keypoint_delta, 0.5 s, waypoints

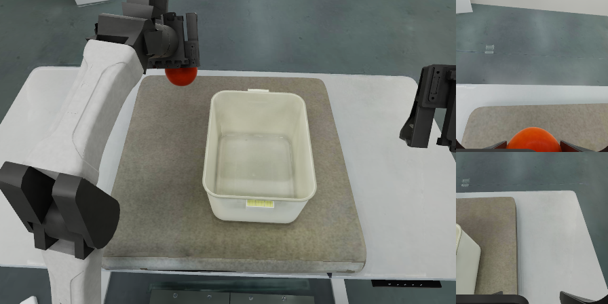R 302 340 260, 9 68 72, 100 -2 -9, 73. L -105 432 535, 13 59 80, 99 -12 -8, 66. Camera 611, 1 83 56, 100 -1 0

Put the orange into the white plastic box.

R500500500 L571429406469493517490488502
